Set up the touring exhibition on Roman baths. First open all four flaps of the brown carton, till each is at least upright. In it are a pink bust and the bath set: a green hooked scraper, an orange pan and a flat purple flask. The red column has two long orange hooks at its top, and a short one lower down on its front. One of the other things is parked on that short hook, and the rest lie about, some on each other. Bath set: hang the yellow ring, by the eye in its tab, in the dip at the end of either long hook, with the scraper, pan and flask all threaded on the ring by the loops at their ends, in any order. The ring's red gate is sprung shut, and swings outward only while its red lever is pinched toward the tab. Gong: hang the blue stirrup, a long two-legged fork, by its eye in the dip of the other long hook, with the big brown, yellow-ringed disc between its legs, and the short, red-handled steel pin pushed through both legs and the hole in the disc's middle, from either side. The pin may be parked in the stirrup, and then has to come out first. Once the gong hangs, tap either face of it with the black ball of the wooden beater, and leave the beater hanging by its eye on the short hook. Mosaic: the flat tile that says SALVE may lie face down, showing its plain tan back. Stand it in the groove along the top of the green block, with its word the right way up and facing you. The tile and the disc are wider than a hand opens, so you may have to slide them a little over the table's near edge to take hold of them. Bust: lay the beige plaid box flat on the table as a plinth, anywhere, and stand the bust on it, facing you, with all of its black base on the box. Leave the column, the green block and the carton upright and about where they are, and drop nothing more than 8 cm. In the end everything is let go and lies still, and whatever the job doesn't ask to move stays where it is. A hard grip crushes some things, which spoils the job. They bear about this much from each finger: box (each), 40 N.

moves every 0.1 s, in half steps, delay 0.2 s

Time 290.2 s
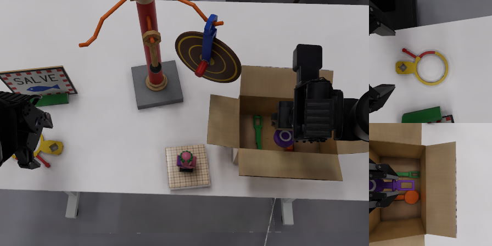C566 R556686325502595531600500493024e607622245 L416700317500600500515500599090e389589260

hold
L502520501502500501500
L502542501
L504552498501500503500
L501552498
L504544498
L501538498e520508521
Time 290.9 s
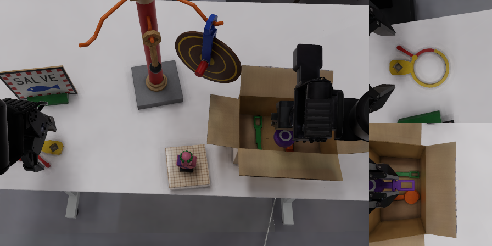C566 R556685325502595531600500493024e607622245 L416708317499600501515499599090e391592263

L502532501e520504521
L497528501
L497518501502500501482
L499508497500500500482
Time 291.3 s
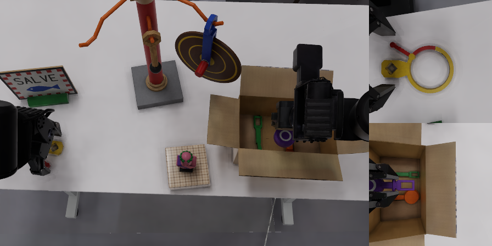C566 R556685325502595531600500493024e607622245 L417715318499600501515499599090e395594266

L501502498500500500487
hold
hold
hold
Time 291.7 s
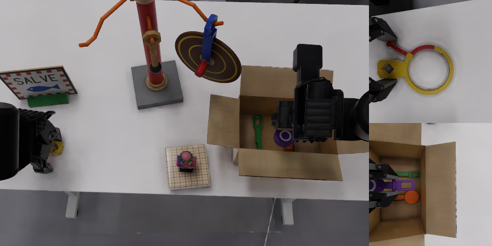C566 R556685325502595531600500493024e607622245 L417717317499600502515499599073e396595267

hold
L501498506500500500486
L502494511500500500486
L501492516500500500476
L500492517501500498481
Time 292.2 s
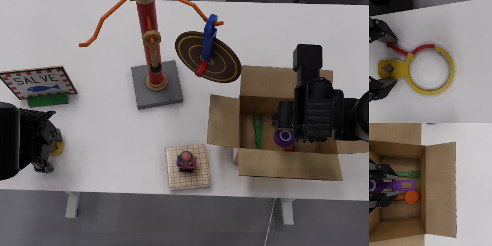C566 R556685325502595531600500493024e607622245 L417717318499600501515499599066e396595267

L501494513503500499460
L498498506502500501460e505494506
L501498503500500500460
L499498502500500500460
